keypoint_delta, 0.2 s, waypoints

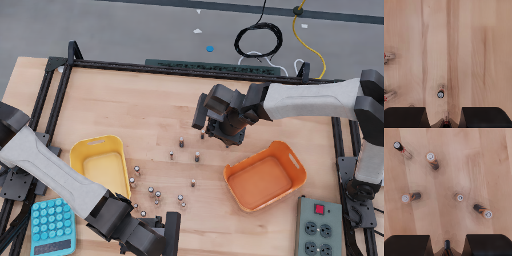R 126 919 406, -31 95 7, 23 1 97, 7. L -113 913 135, 32 95 -2, -9 1 -100, 7. Camera 967, 2 90 44, 100 -2 0

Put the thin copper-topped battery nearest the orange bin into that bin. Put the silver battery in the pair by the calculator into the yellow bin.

R538441459500499527506499510 L471408525503500514498500500
